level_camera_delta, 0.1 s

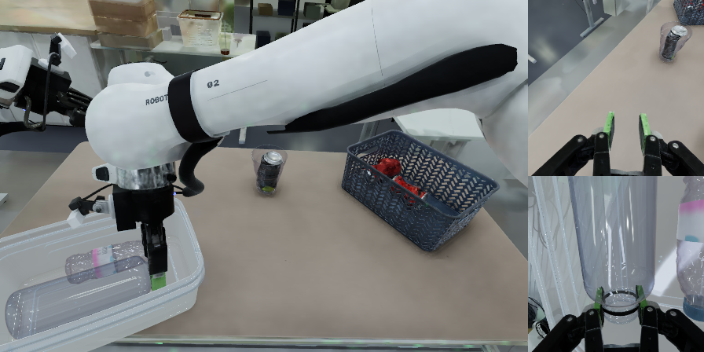R -159 474 299, 4 92 -40, -41 38 83, 40. L -310 333 585, 68 60 43, 54 0 -84, 34. Camera 552, 4 62 78, 100 -6 0

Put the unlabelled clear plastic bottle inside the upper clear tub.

R499510500500500500500 L500500500500500500499
